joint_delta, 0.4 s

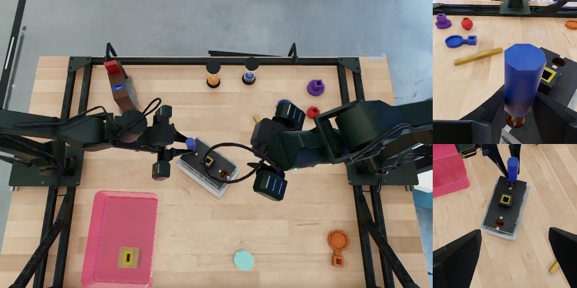R joints 18 92 108 -74 20 28, -44 -90 314, 19 56 -81, 95 -32 0, 54. L joints 5 74 39 6 3 1, 18 69 161, 2 -86 -50, -100 -1 -1, 22. Camera -226 -8 932, 31 0 -95, 0 -100 -1

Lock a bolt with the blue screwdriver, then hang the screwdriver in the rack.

R500500500500500500501 L601532532466729649478
